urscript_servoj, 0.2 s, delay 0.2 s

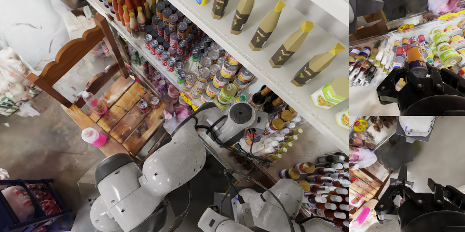R joints 60 -72 31 -158 32 92 -32, -69 -22 456, -2 9 -100, -98 -21 0, 72. L joints -43 -5 -8 -135 -7 154 10, 374 -178 401, 23 -34 -91, 83 55 1, 56. Camera 72 133 1335, 30 2 -95, 8 -100 0
servoj([1.0443, -1.2640, 0.5411, -2.7532, 0.5563, 1.6143, -0.5581]) # right
rq_move(49) # right
servoj([-0.7437, -0.0915, -0.1367, -2.3537, -0.1174, 2.6865, 0.1756]) # left
rq_move(94) # left

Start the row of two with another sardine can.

rq_move(50) # right
servoj([-0.7711, 0.0992, -0.1674, -2.1354, -0.1095, 2.6344, 0.1759]) # left
rq_move(210) # left
